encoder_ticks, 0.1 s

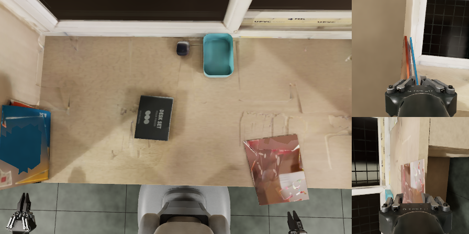R joints -148 68 44 94 106 -12 -54, 52 -386 53, 94 8 -34, -34 -3 -94, 45. L joints 124 -77 -76 -69 -63 -34 72, 102 567 98, 100 0 -3, 1 -99 10, 12. Camera 293 4 905, 12 4 -99, 2 -100 -4
363,2825,2543,3118,3255,1912,1431,45,3457,1173,1179,1266,1328,1658,2872,12

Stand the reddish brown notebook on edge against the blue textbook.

471,2831,2499,2983,3221,1904,1308,43,3457,1173,1179,1266,1328,1658,2872,11
